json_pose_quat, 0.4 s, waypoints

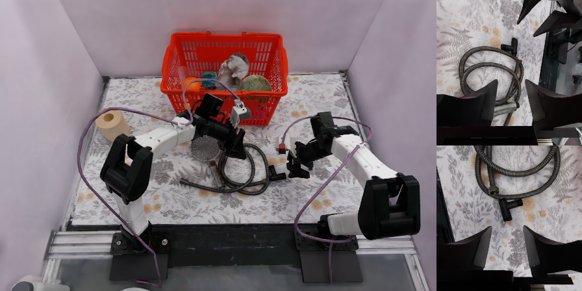R 231 -207 95, 8 62 -78, 99 -10 2, 62. L 276 -38 137, -8 -83 -55, -86 -22 45, 55. Camera -185 28 947, 51 1 -86, -1 -100 -3
{"right": {"position": [0.231, -0.207, 0.095], "rotation": [0.213, -0.697, -0.636, -0.253], "gripper": 0.062}, "left": {"position": [0.276, -0.038, 0.137], "rotation": [0.427, 0.752, -0.456, 0.208], "gripper": 0.055}}

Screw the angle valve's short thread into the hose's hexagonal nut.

{"right": {"position": [0.224, -0.206, 0.085], "rotation": [0.275, -0.595, -0.686, -0.314], "gripper": 0.053}, "left": {"position": [0.251, -0.074, 0.111], "rotation": [0.463, 0.700, -0.509, 0.193], "gripper": 0.050}}
